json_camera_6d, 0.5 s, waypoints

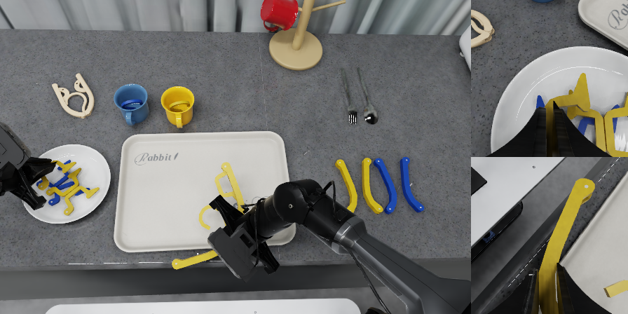R -24 174 681, -55 51 66, -65 -76 4, 12. L -386 18 723, 38 -18 91, 71 69 -16, 7. Camera 745, 6 -46 -89
{"right": {"position": [-0.024, 0.174, 0.681], "rotation": [-0.519, 0.408, -0.751, -0.651, -0.758, 0.038], "gripper": 0.012}, "left": {"position": [-0.386, 0.018, 0.723], "rotation": [0.595, -0.705, -0.387, 0.709, 0.686, -0.160], "gripper": 0.007}}

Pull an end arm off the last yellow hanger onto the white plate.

{"right": {"position": [-0.024, 0.174, 0.681], "rotation": [-0.519, 0.408, -0.751, -0.651, -0.758, 0.037], "gripper": 0.000}, "left": {"position": [-0.400, 0.023, 0.747], "rotation": [0.536, -0.761, -0.366, 0.739, 0.632, -0.231], "gripper": 0.000}}
